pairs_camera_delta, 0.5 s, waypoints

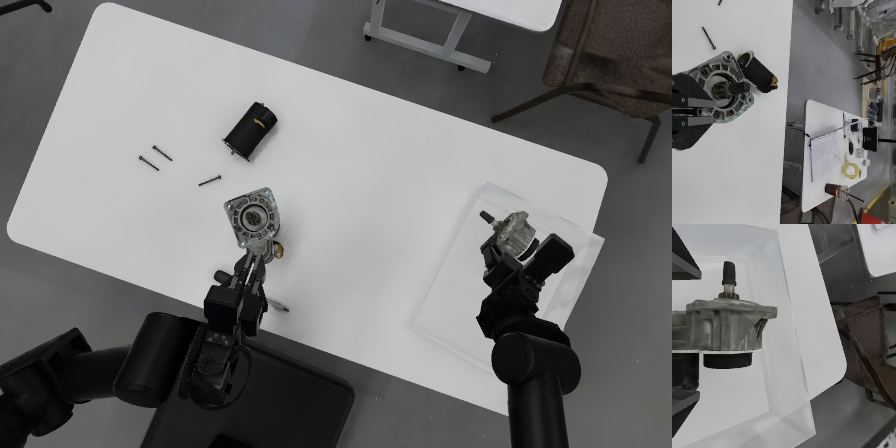R 343 64 1042, 34 -36 87, 78 63 -4, 88. L -138 64 908, 19 -76 62, 97 23 -2, 8. Camera 1156, 0 -10 -99

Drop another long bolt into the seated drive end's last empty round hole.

R: position x=+0 y=+0 z=+0 rotation rx=-0.1 ry=+0.0 rz=+0.1 grip=+1 | L: position x=+3 y=+9 z=+7 rotation rx=-2.0 ry=-0.1 rz=-0.5 grip=-8
